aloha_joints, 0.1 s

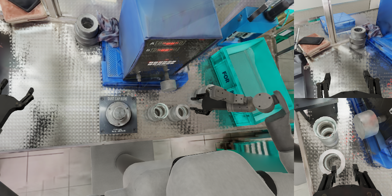R joints -43 74 42 -129 36 36 63, 286 -200 147, 17 62 -77, 97 -26 1, 35. L joints 27 28 -58 -116 -27 35 -62, 361 436 188, 90 -35 -27, -37 -93 -2, 72. Camera 172 203 866, 19 -27 -94, -9 -96 25
[0.479, 0.489, -1.013, -2.026, -0.478, 0.604, -1.076, 1.00, -0.748, 1.295, 0.741, -2.259, 0.623, 0.635, 1.103, 0.48]

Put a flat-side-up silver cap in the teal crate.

[0.479, 0.489, -1.013, -2.026, -0.478, 0.604, -1.076, 1.00, -0.743, 1.384, 0.595, -2.262, 0.691, 0.592, 0.924, 0.48]
